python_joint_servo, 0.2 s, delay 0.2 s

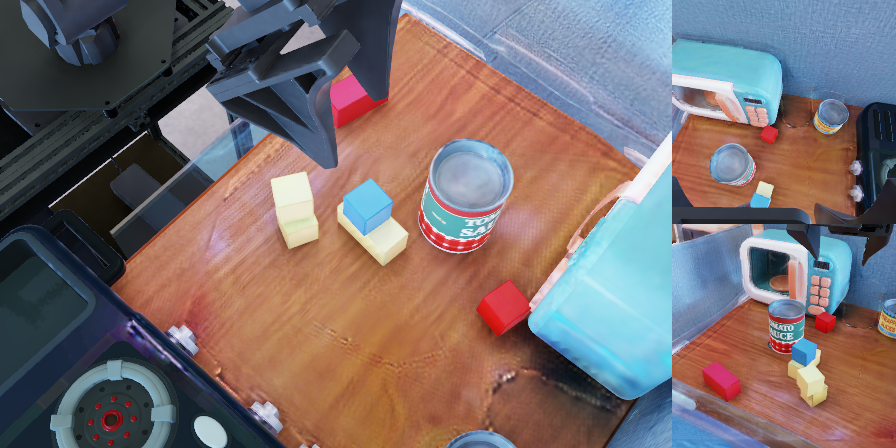R joints -4 74 74 -44 -9 -11, 337 -2 216, 71 12 -69, 18 -98 2, 56. Camera 491 -186 552, -30 34 -89, 75 66 0
arm.servo_j([-0.065, 1.295, 1.286, -0.768, -0.163, -0.185])
arm.gripper.move(0.056)

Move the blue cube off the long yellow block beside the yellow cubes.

arm.servo_j([-0.090, 1.621, 1.481, -1.143, -0.456, -1.008])
arm.gripper.move(0.053)
